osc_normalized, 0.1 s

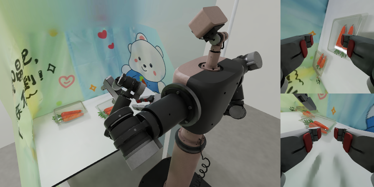R 468 15 93, 84 40 -37, 46 -88 12, 51. L 586 160 176, 72 -16 -67, -69 -19 -70, 106. Camera -238 556 795, 63 -53 -56, -64 -77 0

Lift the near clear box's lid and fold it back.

[0.000, 0.000, 0.000, 0.000, 0.000, 0.000, 0.05, 0.122, -0.011, 0.000, -0.036, 0.008, -0.007, -0.99]
